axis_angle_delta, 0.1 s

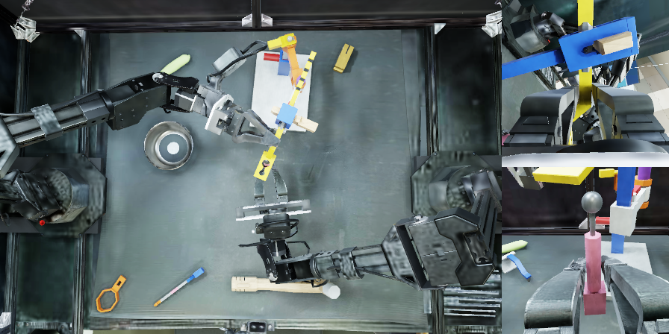R 61 -22 145, 99 11 2, 11 -99 0, 11. L 96 -32 261, -40 -92 -1, -32 12 94, 11. Camera 1 -7 855, 8 2 -100, 0 -100 -2

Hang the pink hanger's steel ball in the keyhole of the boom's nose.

right position: -0.3 0.1 2.3; rotation: 0.94 0.18 -0.27 2.0; gripper: 0.0
left position: 0.0 0.0 0.0; gripper: 0.0
